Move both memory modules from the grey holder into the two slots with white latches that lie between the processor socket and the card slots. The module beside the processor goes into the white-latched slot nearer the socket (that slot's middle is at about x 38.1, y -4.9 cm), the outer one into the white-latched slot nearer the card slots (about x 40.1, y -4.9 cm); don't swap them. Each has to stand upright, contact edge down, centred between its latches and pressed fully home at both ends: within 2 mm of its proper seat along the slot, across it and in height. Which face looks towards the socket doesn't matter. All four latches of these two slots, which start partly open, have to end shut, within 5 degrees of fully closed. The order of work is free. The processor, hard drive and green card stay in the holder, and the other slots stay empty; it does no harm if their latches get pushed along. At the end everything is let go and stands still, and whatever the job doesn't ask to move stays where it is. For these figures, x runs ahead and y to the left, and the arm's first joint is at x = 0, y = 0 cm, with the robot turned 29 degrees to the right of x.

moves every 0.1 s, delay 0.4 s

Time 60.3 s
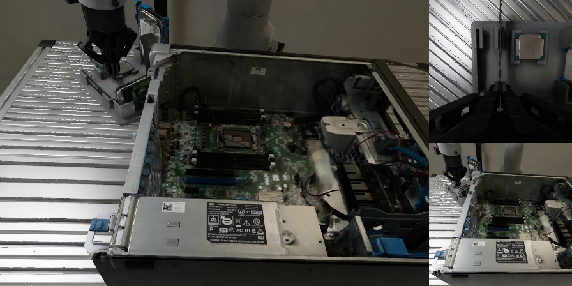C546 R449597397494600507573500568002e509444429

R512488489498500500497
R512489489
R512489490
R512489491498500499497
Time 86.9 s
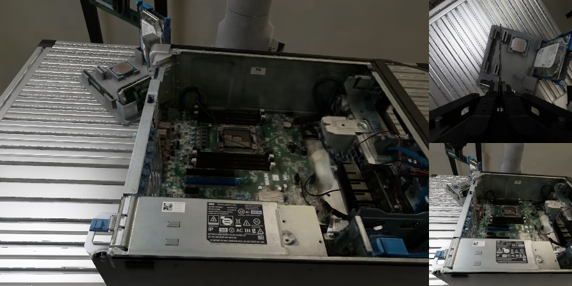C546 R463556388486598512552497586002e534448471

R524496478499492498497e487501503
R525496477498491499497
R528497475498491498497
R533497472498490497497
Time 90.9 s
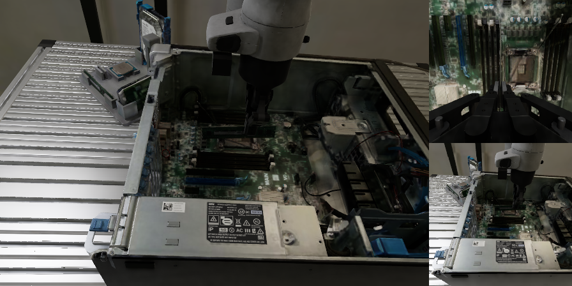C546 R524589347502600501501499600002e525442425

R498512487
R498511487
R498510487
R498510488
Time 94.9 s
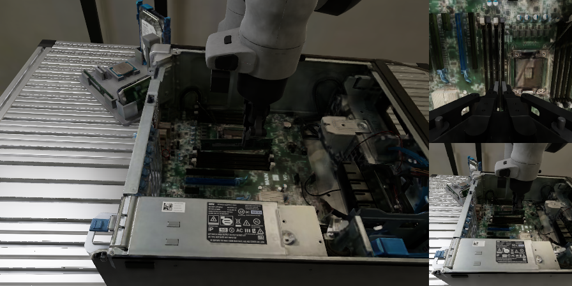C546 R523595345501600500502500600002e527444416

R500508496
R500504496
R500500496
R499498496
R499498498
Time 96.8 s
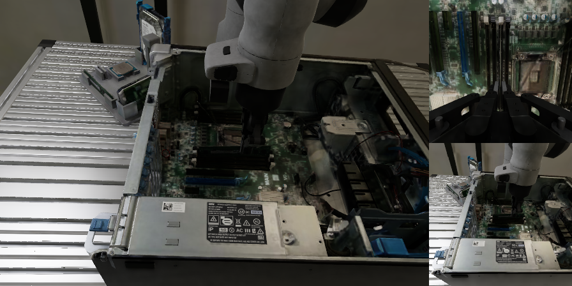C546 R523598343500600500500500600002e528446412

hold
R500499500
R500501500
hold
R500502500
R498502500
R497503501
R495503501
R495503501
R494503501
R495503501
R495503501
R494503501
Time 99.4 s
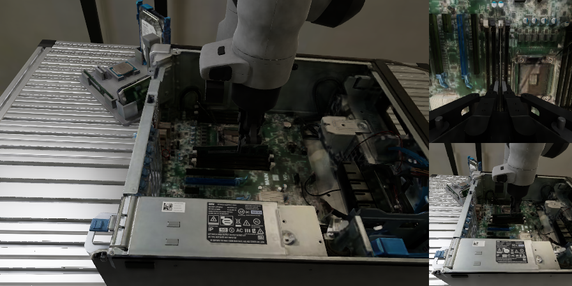C546 R522598343502600500499500600002e528446412

R498516500
R499517500
R501518501
R500517501
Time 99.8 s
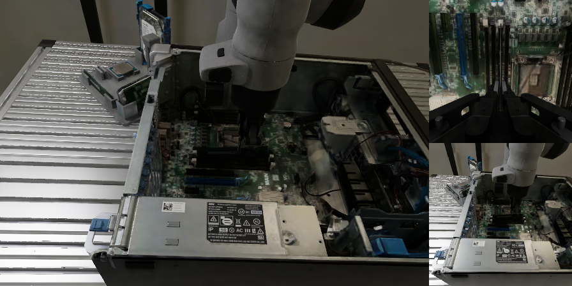C546 R522599343502600500499500600002e528446411

R500516501
R500515501
R500514501
R500513501
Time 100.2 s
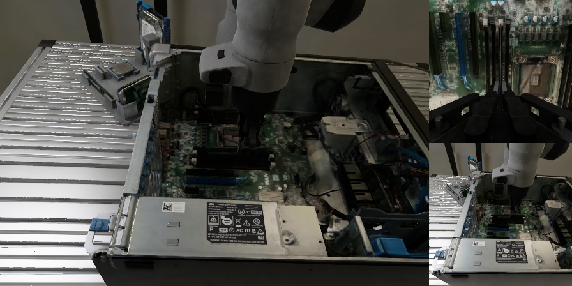C546 R522600343502600500500500600002e528446410

R500512501
R499509501
R499509501
R499509501
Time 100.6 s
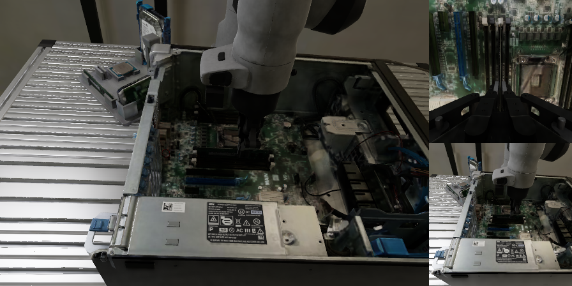C546 R522601343502600499500501600002e528447409

R499509501
R499509501
R499509501
R499509501
R499509501
R499509501
R499509501
R499507500
R499504500500500500497
R499502500
R499499500
R499499500500500500514
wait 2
R500499500500500500495
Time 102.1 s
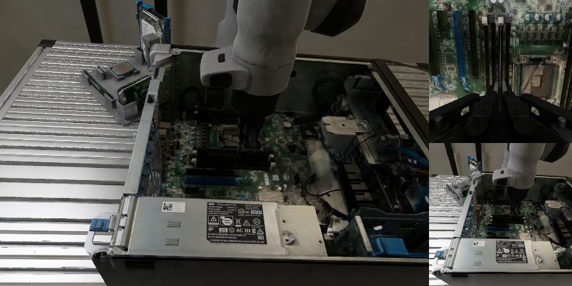C546 R522601343502600499500501600002e528447408

R501499500500500500490
R502499500500500500490
R502498499
R502498499
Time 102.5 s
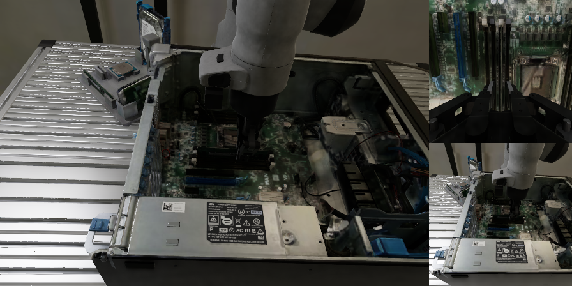C546 R522602343502600499500501600016e528447408

R502498499
R502498499
R502498499
R502498499
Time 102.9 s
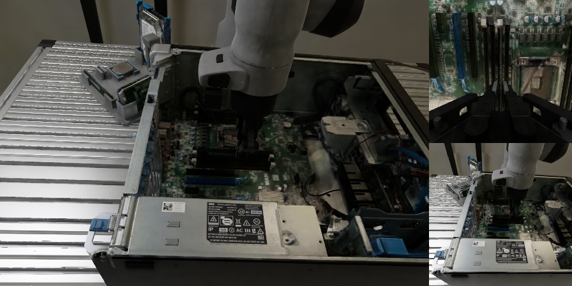C546 R522602344501600499500501600006e528447408

R502498499
R502498499
R501498499
R501498500
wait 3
R500497501
R500496501
R499495501
R499494502
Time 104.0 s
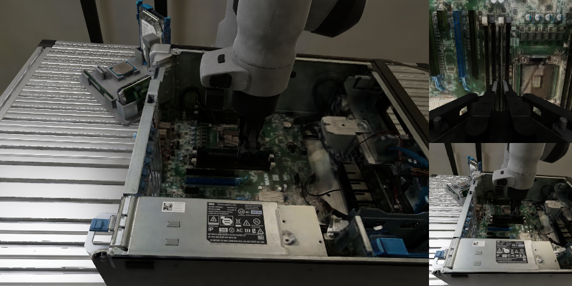C546 R522602343501600499500501600006e528447408

R498493502
R498492502
R498490503
R499489503
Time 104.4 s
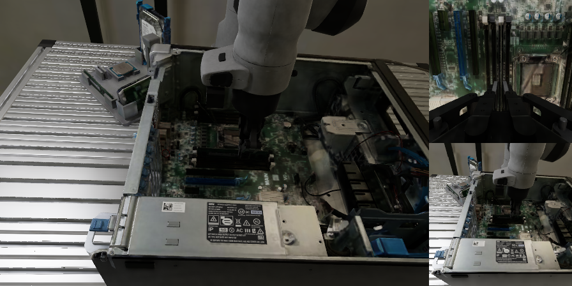C546 R522601343502600499500501600006e528447409

R499485503
R499482503
R499474503
R499467504
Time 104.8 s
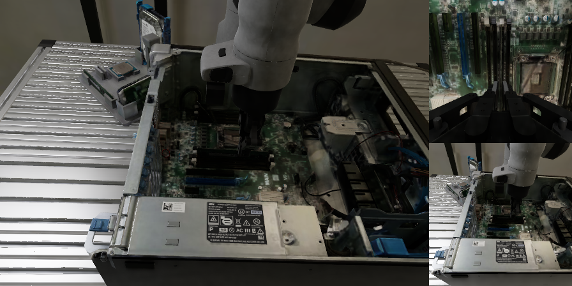C546 R522599343502600499500501600006e528446411

R497450505499499500513
R495436506499499500513
R486427511499500500513
R478423514
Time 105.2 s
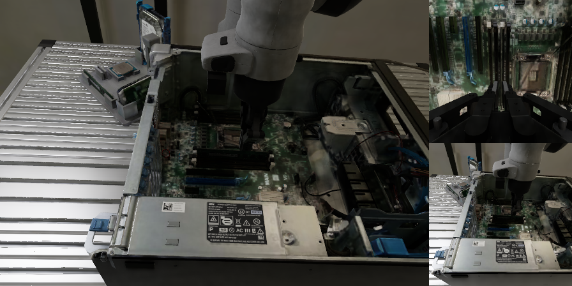C546 R522593343501600500500500600006e526444418

R463431522498506501500
R453441528498512502500
R450460530499514502500
R452475530499513502500
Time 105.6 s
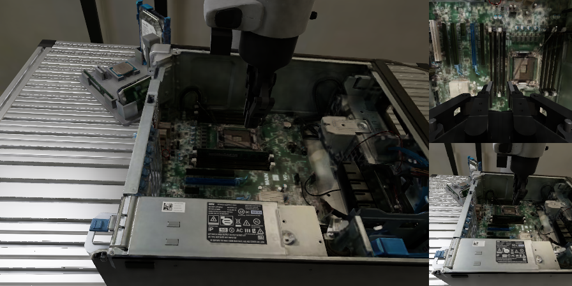C546 R521576344501600501499499600019e523441435

R456487529500512502500
R470496522500509502500
R470501521500509502500
R468503522500509502500
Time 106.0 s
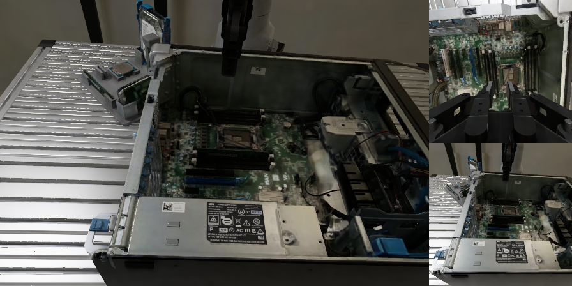C546 R509557351500600500510500599019e521443457

R461503526500511502500
R469502522500508502500
R468501523500508502500
R467501524500509502500
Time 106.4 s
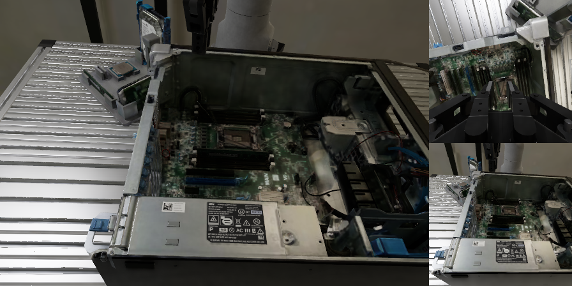C546 R498554357499600501521499598019e523445464

R462502527500510502500
R470502522500508501500
R469502523500508501500
R467502523500509502500
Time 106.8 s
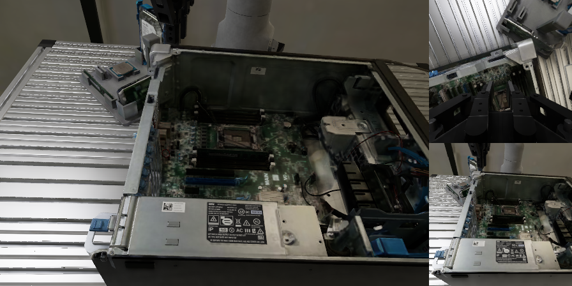C546 R489555362498600502529499596019e524445466

R461502526500510503500
R469502520500508502500
R467503520499508502500
R465505520499509502500
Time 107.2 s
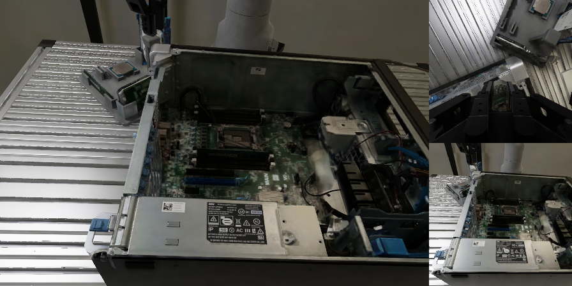C546 R479555368498600503539498592019e526446468

R459506522500510503500
R466506516500508503500
R465513515500508503500
R463520514500509503500
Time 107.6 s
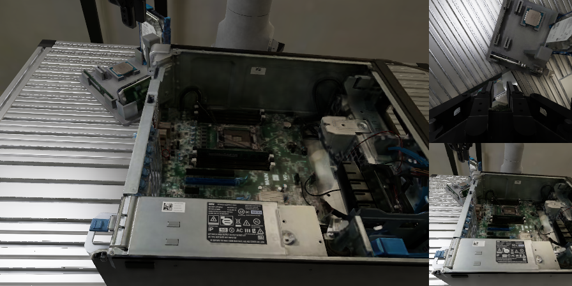C546 R470555375497600504548498588019e527446468

R458527516501511503500
R465526513502508502500
R468533512503509502500
R469538510503509503500
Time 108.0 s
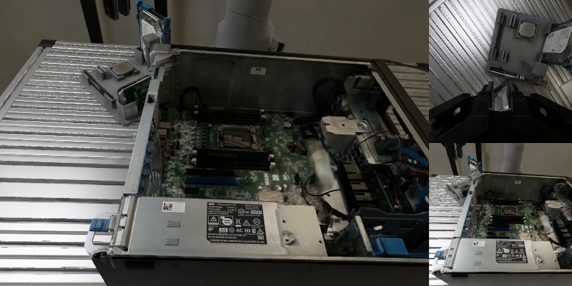C546 R462556382496600504556499583019e529446469

R467544511503510504500
R473537510503508503500
R478542509503505502500
R481546507503503502500
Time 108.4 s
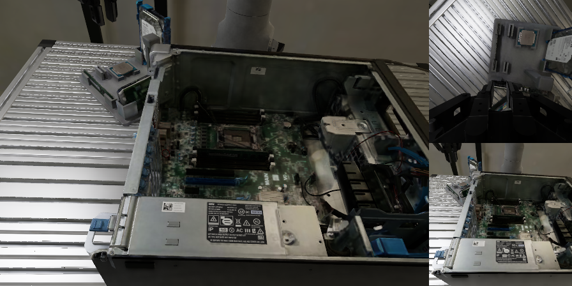C546 R453562387496600504565500576019e526444463

R482549506502502502500
R486543505
R491541503
R494537500
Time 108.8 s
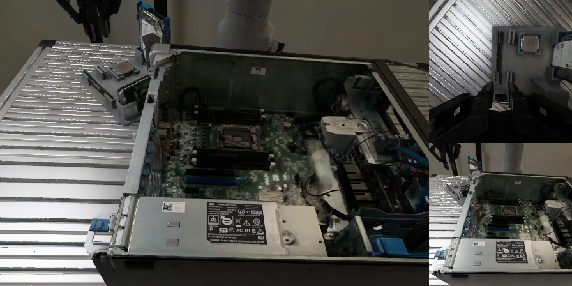C546 R448572389495600505571500570019e521442453

R496533498
R497530499
R496527500
R496523501
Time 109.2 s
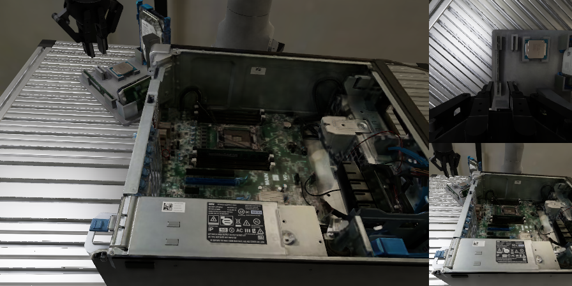C546 R444582391493600507573500569019e515442442

R496521501
R496519501
R496519501
R496519501
